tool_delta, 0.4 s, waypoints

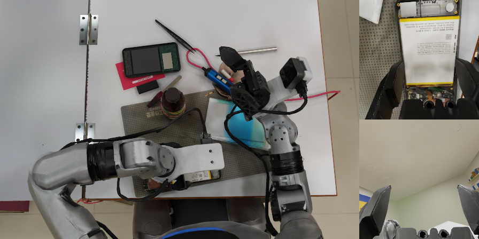R 81 659 237, -56 -80 22, -15 36 92, 83. L 8 881 101, 32 95 5, 18 -1 -98, 62. Camera 905, 0 97 23, 100 0 0

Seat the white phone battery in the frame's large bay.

R500500500500500500501 L498499500500500500489
